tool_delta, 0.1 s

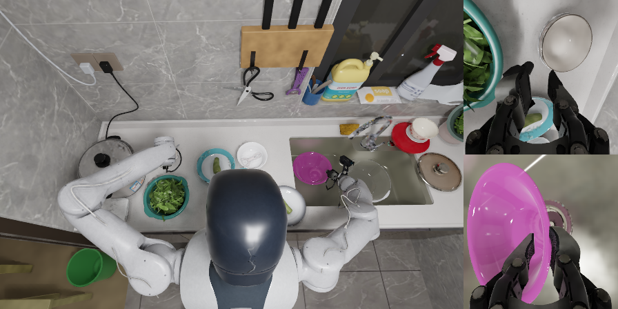R 551 1301 499, -13 75 65, 84 43 -33, 17. L -332 1020 455, -29 92 25, -14 -30 94, 16. Camera 1401, -1 90 43, 100 1 0

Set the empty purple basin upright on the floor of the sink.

R500500500500500500535 L500500500500500500501
